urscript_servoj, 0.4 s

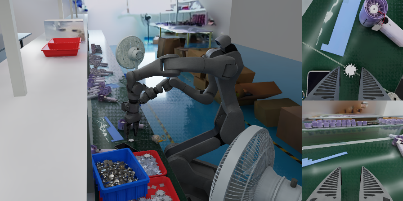R joints -82 -6 12 -133 4 -64 8, 439 -324 75, 85 -3 -53, -4 -100 0, 57. L joints -32 24 121 -81 -108 59 2, 395 75 36, 9 -11 -99, -77 -64 0, 57. Base. Camera 286 1575 816, -1 -94 -34, -100 1 0
servoj([-1.4277, -0.0986, 0.2173, -2.3254, 0.0719, -1.1171, 0.1410]) # right
rq_move(134) # right
servoj([-0.5516, 0.4104, 2.1038, -1.4119, -1.8867, 1.0251, 0.0361]) # left
rq_move(134) # left
set_base([0.000, 0.000, 0.0000])

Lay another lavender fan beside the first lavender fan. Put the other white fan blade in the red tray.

servoj([-1.5672, -0.0384, 0.0195, -2.4699, 0.0206, -1.1093, 0.0448]) # right
rq_move(132) # right
servoj([-0.5509, 0.4097, 2.1016, -1.4114, -1.8867, 1.0293, 0.0361]) # left
rq_move(132) # left
set_base([0.000, 0.000, -0.0003])
